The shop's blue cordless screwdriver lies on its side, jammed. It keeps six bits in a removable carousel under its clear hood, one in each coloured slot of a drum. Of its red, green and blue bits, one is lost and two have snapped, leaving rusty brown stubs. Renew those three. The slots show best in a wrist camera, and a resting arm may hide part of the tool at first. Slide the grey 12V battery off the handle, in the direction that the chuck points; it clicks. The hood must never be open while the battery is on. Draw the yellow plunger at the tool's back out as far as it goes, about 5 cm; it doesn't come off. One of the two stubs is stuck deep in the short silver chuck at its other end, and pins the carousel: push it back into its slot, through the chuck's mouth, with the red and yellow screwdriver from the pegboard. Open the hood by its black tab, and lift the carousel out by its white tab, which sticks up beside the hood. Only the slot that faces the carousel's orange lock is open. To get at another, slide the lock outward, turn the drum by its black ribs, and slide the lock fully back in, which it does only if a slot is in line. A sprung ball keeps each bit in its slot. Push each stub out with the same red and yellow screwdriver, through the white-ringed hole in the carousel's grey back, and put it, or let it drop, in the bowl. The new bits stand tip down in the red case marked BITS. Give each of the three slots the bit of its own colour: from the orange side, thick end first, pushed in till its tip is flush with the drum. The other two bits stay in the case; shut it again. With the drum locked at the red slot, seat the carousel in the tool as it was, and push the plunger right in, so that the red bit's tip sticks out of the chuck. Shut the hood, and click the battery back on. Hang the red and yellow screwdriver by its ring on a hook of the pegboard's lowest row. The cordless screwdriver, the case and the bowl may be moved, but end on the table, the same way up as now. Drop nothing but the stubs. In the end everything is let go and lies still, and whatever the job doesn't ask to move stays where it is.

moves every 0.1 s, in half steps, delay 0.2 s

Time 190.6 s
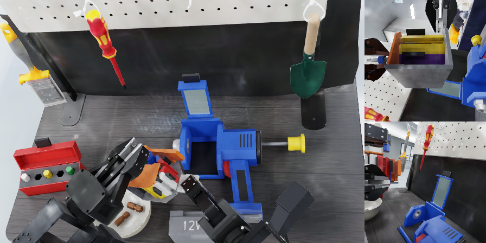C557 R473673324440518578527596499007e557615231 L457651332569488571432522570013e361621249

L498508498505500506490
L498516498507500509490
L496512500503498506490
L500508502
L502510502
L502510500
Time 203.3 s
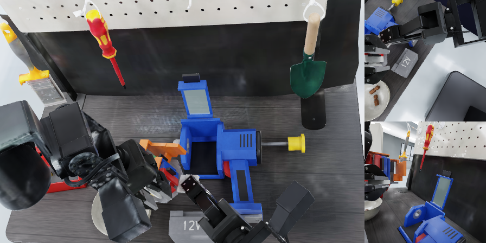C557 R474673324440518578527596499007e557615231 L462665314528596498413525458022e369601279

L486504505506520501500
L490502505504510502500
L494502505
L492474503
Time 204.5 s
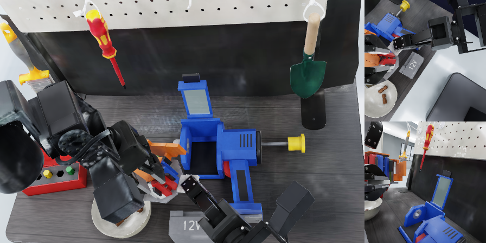C557 R474673324440518578527596499007e557615231 L462658320527596499420522445022e371601280

L520494522492466499500
L518496522490468501500
L520496524490468499500
L519494526490466499500
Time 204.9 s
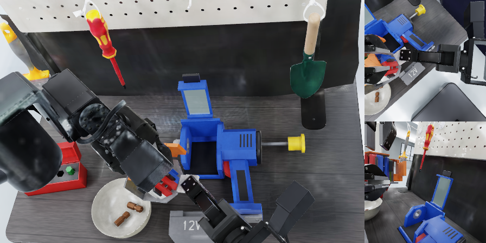C557 R474673324440518578527596499007e557615231 L465657325527596499436517425022e377603281

L517496524490468499500
L517496524492472499500
L512496521492474501500
L510494517494480501500
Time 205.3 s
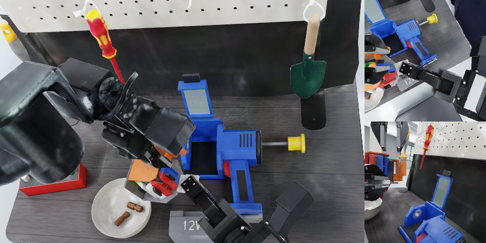C557 R474673324440518578527596499007e557615231 L468657331527596499456512411022e384604282

L507494511498490498500
L505496512498490498500
L505498514496486500500
L509498513496486500500
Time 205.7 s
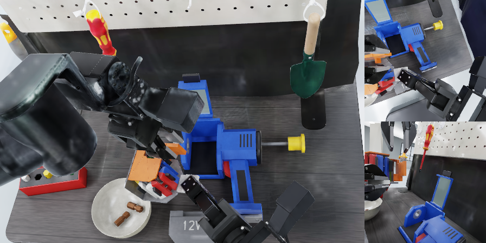C557 R474673324440518578527596499007e557615231 L469656333527596499466509406022e389604283

L509496513496486498500
L505496512496488498500
L503496508498494500500
L502496504
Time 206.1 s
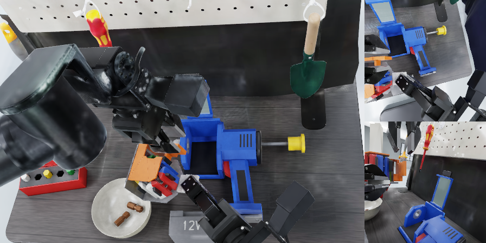C557 R474673324440518578527596499007e557615231 L470656336527596499475506403022e392604284

L504498500
hold
hold
hold
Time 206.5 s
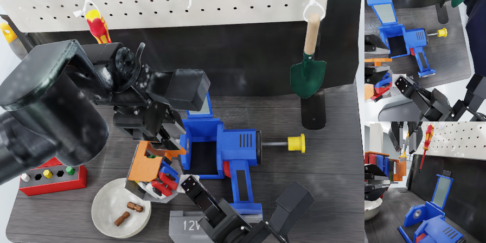C557 R474673324440518578527596499007e557615231 L471656336527596499476506403022e393604284

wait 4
L504514502
L508530501
L510540499
L510542497
L505526485
L497510474
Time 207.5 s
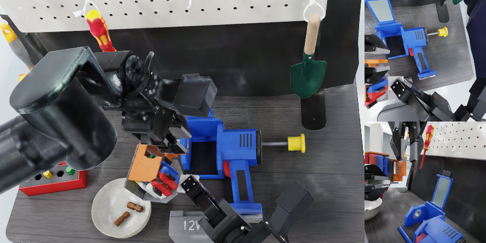C557 R474673324440518578527596499007e557615231 L472663337527596500476507403022e395605283

L495502474
L491504475e478500498
L494504482e484496502
L498500496
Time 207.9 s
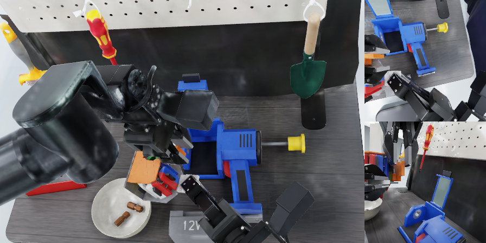C557 R474673324440518578527596499007e557615231 L472664332528596499477506403022e393606282

L492470503
L484442506
R504502502 L463444512500496498500
L443462518500492498500
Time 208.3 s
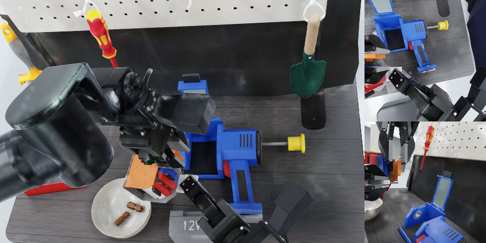C557 R473672324440517578527596499007e557615231 L470659331527596499476505403022e390605282

L431472517500490498500
L461482510500494498500
L461506510498494498500
L447524511498492498500
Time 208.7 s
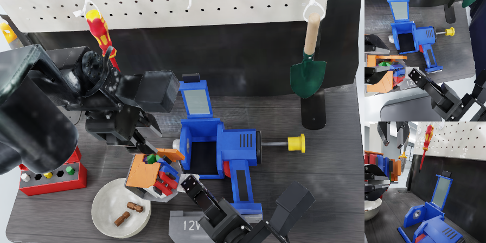C557 R474673324440518578527596499007e557615231 L459653335528596501482506402022e381603282

L431532517498490498500
L458520506498494498500
L459524508498494498500
L451532513498492498500
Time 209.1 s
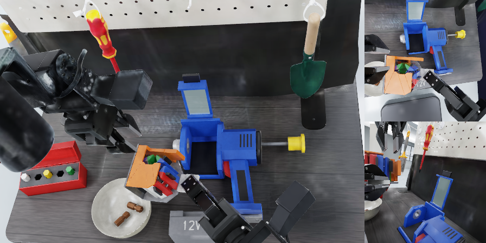C557 R474673324440518578527596499007e557615231 L449658337528596500487504401022e375604279

L435540516498490500500
L459524508498494498500
L459526508498492498500
L449532513500492498500
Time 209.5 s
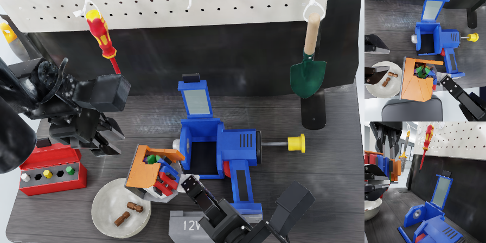C557 R474673324440518578527596499007e557615231 L440664339529596501491503400022e370605276

L435540514498490500500
L457526508498494500500
L459524508498494498500
L449530513498492498500
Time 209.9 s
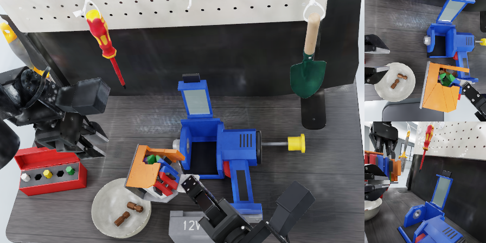C557 R474673324440518578527596499007e557615231 L430670342529596501496503400022e366606273

L433540517498488498500
L459526508498492498500
L456526506498494500500
L451532513500494498500
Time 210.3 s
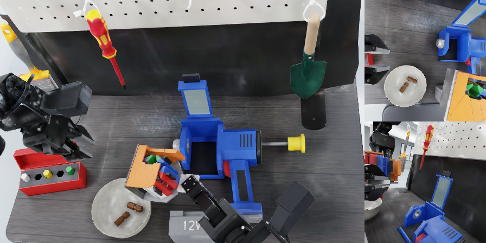C557 R474673324440518578527596499007e557615231 L420676344530595502502501400022e363607271

L437538514498490498500
L457526508498492500500
L468524503
L474524501
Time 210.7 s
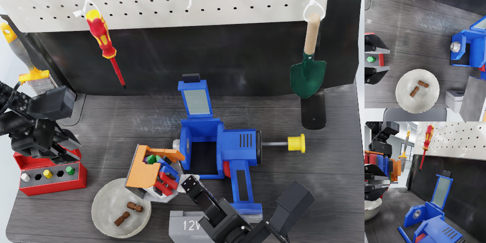C557 R474673324440518578527596499007e557615231 L411682346531595502507500400022e362607270

L472526499
L478520500
L482516500500498498500
L486512501
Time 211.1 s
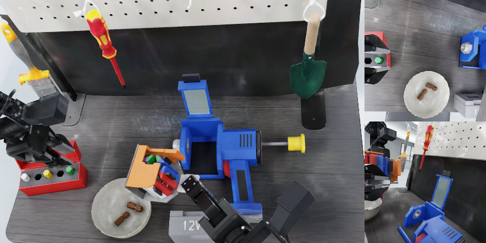C557 R474673324440518578527596499007e557615231 L406687346530595503507501400022e361608269

L486510501
L488510501
L490510501
L490510499
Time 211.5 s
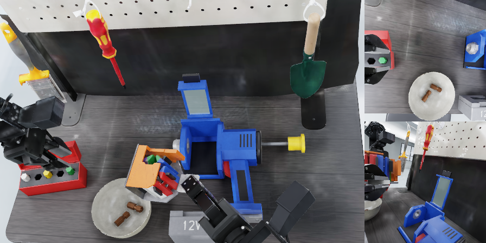C557 R474673324440518578527596499007e557615231 L404689346531595503507501400022e361608268

L494506501
hold
hold
hold
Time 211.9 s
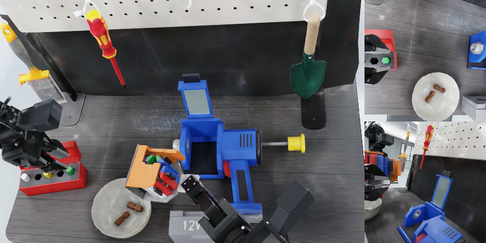C557 R474673324440518578527596499007e557615231 L402691346531595503507500400022e361608268

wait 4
L500516498500496500500
L502532498500494500500
L501538494
L500532496
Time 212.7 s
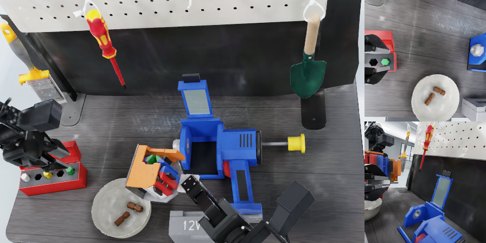C557 R474673324440518578527596499007e557615231 L402693347531595504510501400022e362609268

L498532498
L500532498
L500518498
L498504500
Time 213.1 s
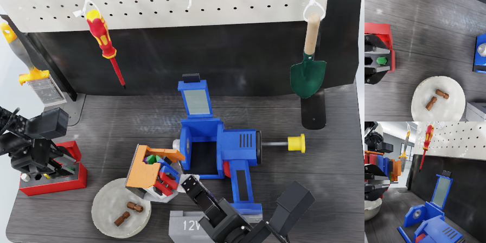C557 R474673324440518578527596499007e557615231 L402700346532595504510501401022e365610269

L498500500500500500494
L498500500500500500494
L498500500500500502489
L498500500500500502490
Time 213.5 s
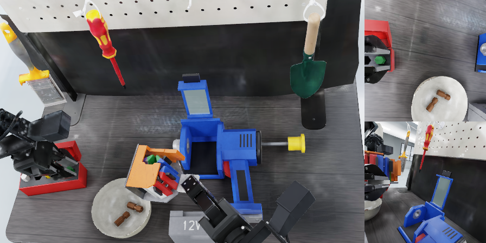C557 R474673324440518578527596499007e557615231 L402700346532595504510500401017e366611269

L500500500500500500492
L498500500500500500493
L498500500500502500495
L500500500500500500495
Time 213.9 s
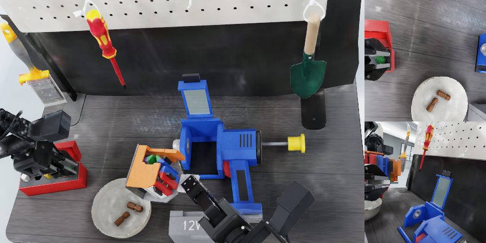C557 R474673324440518578527596499007e557615231 L402700346531595504510500401013e366611269

L498500500500500502504
hold
L500452500
L498402500
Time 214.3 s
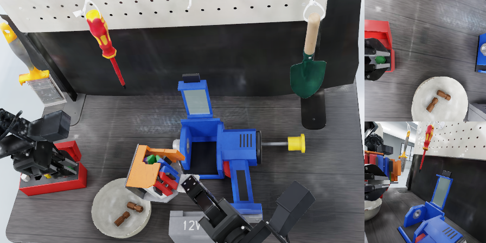C557 R474673324440518578527596499007e557615231 L402700346531595504510500401013e364610269

L497410494505516506500
L496440484507530513500
L496476476508534517500
L496494478508534515500
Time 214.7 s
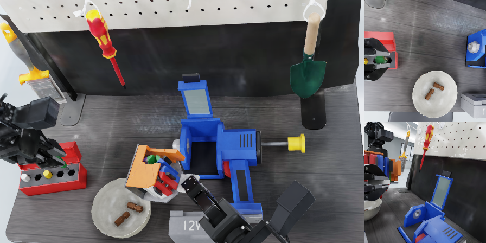C557 R474673324440518578527596499007e557615231 L402685344527596502500502400013e358606267

L493506475506534516500
L492506477508534517500
L494506477508534517500
L496506476506534518500
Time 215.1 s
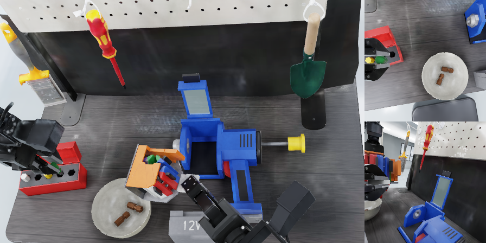C557 R474673324440518578527596499007e557615231 L401685340516599503474507404013e354604266

L494506477506534518500
L494504477508534515500
L492504477508534517500
L494506479508534517500
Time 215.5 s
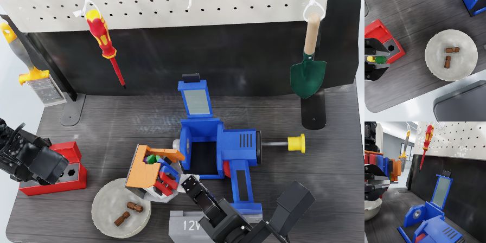C557 R474673324440518578527596499007e557615231 L400686335506600505450507414013e351602266

L496506476506534516500
L494508477506534518500
L492518479508534517500e497504492
L496528476508534515500e499508490
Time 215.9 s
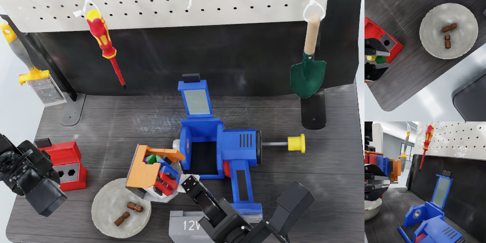C557 R474673324440518578527596499007e557615231 L399687331495599511429504429013e350601265

L496550480503520510500
L497568488501510506500
L497562492
L499544492
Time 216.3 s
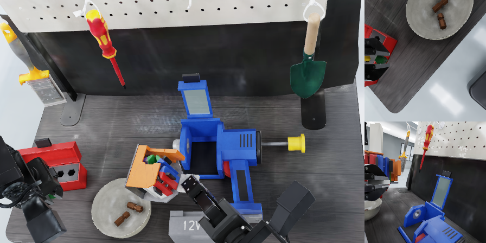C557 R474673324440518578527596499007e557615231 L399696329490598516419501442013e351603264

L500532496498500500500
L505528487489500495500
L508524481483500490500
L507522485483500490500
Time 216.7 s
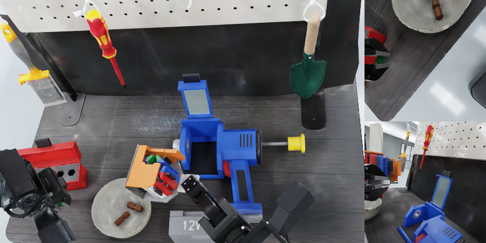C557 R474673324440518578527596499007e557615231 L400704327492599513418500442013e355606265

L505522487487500491500
L503520490489500493500
L501514492491500495500
L499514494492500497500
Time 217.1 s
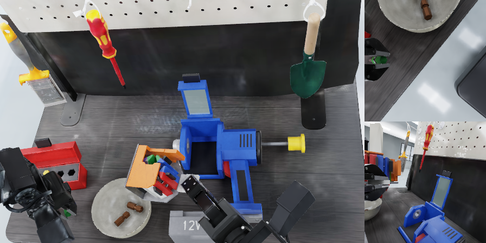C557 R474673324440518578527596499007e557615231 L402708324500600502418501443013e357606267

L499516494491500495500
L499516494491500495500
L499516494492500497500
L500512496
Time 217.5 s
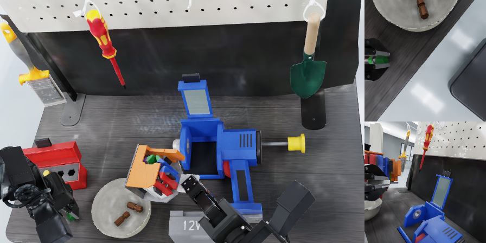C557 R474673324440518578527596499007e557615231 L402710323504600496418501443013e360607268

L498508496
L498504496
L497504494
L497504494
